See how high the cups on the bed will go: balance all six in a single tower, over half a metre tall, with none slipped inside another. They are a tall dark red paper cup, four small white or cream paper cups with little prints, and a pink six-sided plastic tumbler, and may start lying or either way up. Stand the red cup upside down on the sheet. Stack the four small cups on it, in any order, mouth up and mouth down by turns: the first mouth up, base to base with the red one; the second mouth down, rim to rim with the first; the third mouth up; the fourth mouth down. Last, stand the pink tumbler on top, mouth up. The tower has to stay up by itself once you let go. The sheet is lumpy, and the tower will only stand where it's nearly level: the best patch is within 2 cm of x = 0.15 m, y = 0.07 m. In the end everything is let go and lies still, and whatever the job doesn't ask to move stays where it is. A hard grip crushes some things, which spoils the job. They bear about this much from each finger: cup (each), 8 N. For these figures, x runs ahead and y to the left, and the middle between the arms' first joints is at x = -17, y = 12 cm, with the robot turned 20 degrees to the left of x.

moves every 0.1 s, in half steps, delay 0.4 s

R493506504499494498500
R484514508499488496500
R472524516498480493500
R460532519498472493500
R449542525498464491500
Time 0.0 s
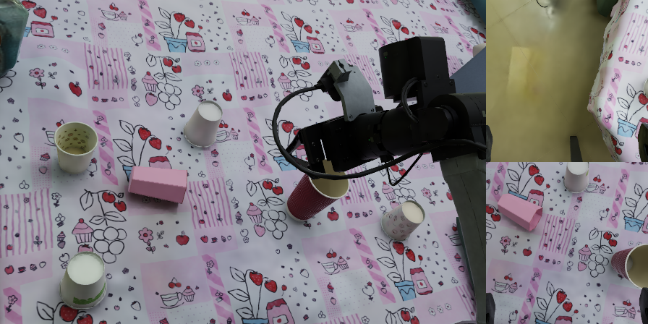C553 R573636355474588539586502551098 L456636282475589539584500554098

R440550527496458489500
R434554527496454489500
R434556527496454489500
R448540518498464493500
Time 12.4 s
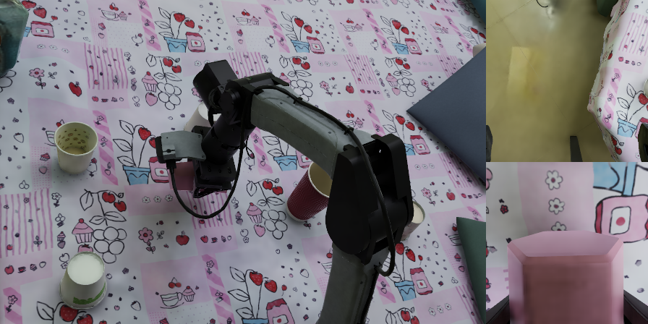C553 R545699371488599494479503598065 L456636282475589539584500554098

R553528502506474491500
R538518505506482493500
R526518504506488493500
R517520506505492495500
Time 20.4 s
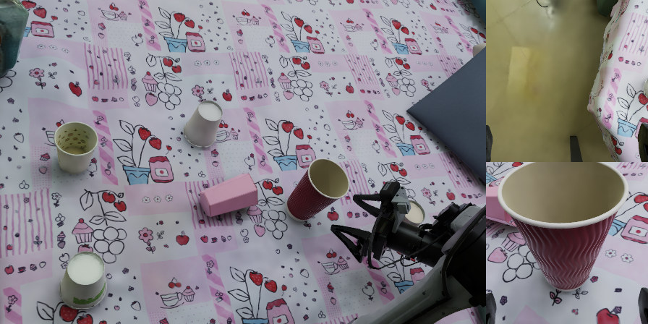C553 R618693364427543554561505579097 L456636282475589539584500554098

hold
hold
R486504507503500503500
R472506512509500506500
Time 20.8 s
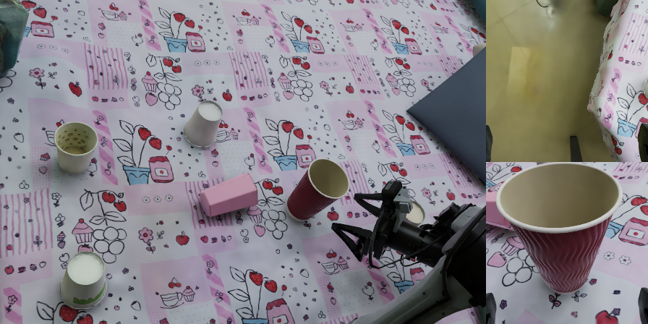C553 R618693365427541555562506578097 L456636282475589539584500554098

R461506517508500508500
R456502522506498510500
R460496521502498511500
R467490517500500510500
R474490514501500506500
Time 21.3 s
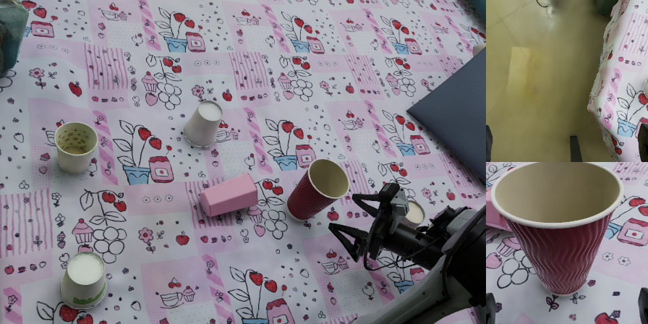C553 R617695365428539557563503577097 L456636282475589539584500554098

R476488513
R478488513
R478488513
R481488512
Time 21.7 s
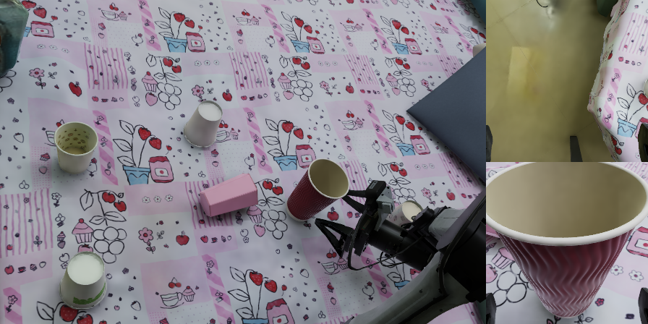C553 R612697368427535558563504578097 L456636282475589539584500554098

R481488512
R483488512
R481488510
R483488510
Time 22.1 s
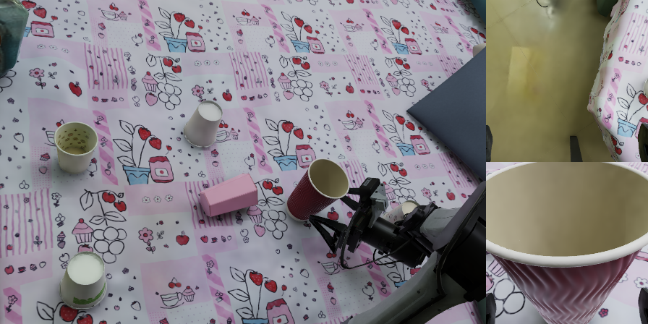C553 R610698370426535558563504577097 L456636282475589539584500554098

R483488510
R483488510
R483488510
R484488508
